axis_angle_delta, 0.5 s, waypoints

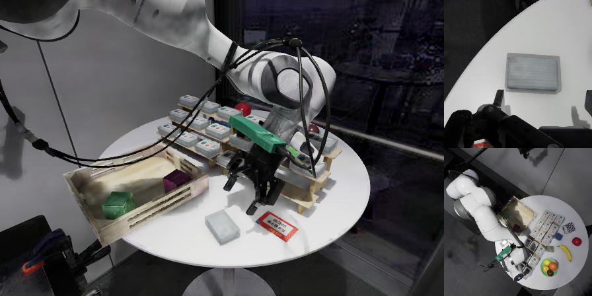R 523 -190 65, -57 16 -81, 20 98 5, 83. Camera 200 -490 453, 60 64 -49, 73 -69 -1

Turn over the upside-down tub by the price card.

position: -4.3 0.6 -5.1; rotation: -0.63 0.51 -0.58 3.7; gripper: 8.4
